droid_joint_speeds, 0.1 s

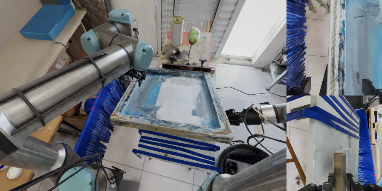R joints 56 -72 126 -96 -48 -58, 408 -183 53, -7 87 -49, -4 49 87, 26. L joints 69 -87 106 -96 -93 156, 447 239 191, -22 2 -98, 6 -100 -3, 88. Camera 75 0 752, 48 24 -84, 25 -96 -13

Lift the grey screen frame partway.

[0.08, 0.04, 0.06, -0.15, 0.06, 0.07, 1.00, 0.00, 0.00, -0.11, 0.11, 0.00, 0.00, 0.00]
